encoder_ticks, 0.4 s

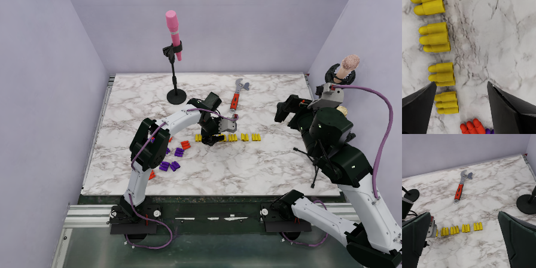R joints 33 45 73 -38 35 17, 242 -251 403, 99 -4 -15, -7 -98 -18, 87. L joints -40 122 98 -49 24 52, 325 -18 60, -5 -48 -88, -100 9 1, 63. Camera -174 46 947, 51 -1 -86, -1 -100 0
2428,2564,2874,1612,2447,2246,87,1597,3437,3159,1494,2326,2638,63

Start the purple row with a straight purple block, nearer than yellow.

2428,2564,2874,1612,2447,2246,87,1656,3321,3046,1434,2325,2768,62
